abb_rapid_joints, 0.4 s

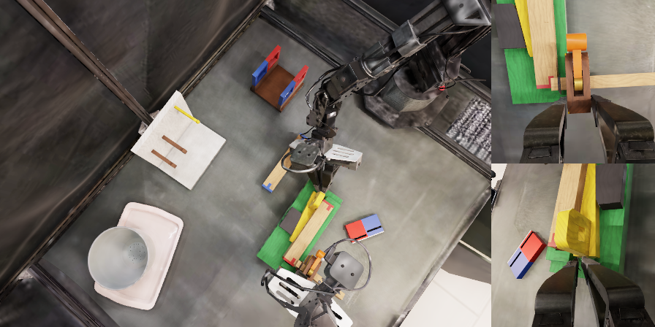R joints -30 6 53 82 51 -102, 8 -130 48, -55 58 -61, 82 26 -50, 0. L joints -12 8 18 7 49 -20, -70 53 93, 2 -26 -97, -100 -5 -1, 24. Camera 97 35 766, 12 -14 -98, -77 -64 0
T_ROB_R: MoveAbsJ [-30.1,6.4,53.2,81.8,50.8,-101.7], vmax, fine, tool0;
T_ROB_R: g_MoveTo 0.0;
T_ROB_L: MoveAbsJ [-11.9,8.4,18.1,7.0,49.0,-20.2], vmax, fine, tool0;
T_ROB_L: g_MoveTo 23.7;

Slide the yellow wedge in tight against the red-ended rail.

T_ROB_R: MoveAbsJ [-28.5,6.4,50.8,81.8,50.4,-99.8], vmax, fine, tool0;
T_ROB_L: g_MoveTo 0.0;
